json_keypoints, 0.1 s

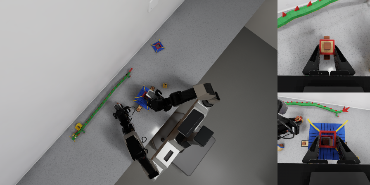R 365 -13 230, 75 11 -65, 14 -99 -1, 41. L 480 165 60, 72 -26 -64, -35 -94 0, 31. Camera 294 142 1303, 11 -12 -99, -75 -67 0
{"right": {"points": [274.4, -26.5, 308.2, 360.4, 17.3, 230.7, 369.2, -43.1, 230.3]}, "left": {"points": [393.4, 197.0, 137.0, 470.8, 141.2, 59.9, 488.5, 189.2, 59.9]}}

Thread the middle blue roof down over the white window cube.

{"right": {"points": [273.5, -26.0, 305.3, 362.7, -3.0, 227.6, 365.5, -22.8, 227.6]}, "left": {"points": [393.4, 195.6, 137.8, 475.7, 153.8, 60.5, 482.7, 172.5, 60.4]}}
